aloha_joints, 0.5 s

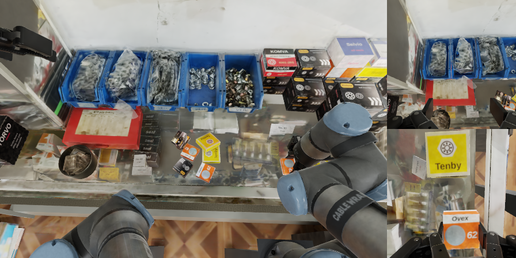R joints -72 -74 -150 -45 90 108, 296 -317 49, 0 0 -100, -100 0 0, 52. L joints -45 -53 -111 -86 69 42, 376 321 432, 48 -3 -87, -4 -100 1, 88. Camera 58 -10 734, 48 2 -88, 3 -100 -1
[-0.794, -0.921, -1.931, -1.501, 1.205, 0.738, 1.00, -1.252, -1.299, -2.615, -0.794, 1.575, 1.883, 0.59]

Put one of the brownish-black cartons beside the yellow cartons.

[-0.794, -0.921, -1.931, -1.501, 1.205, 0.738, 1.00, -1.253, -1.388, -2.654, -0.667, 1.575, 1.881, 0.13]
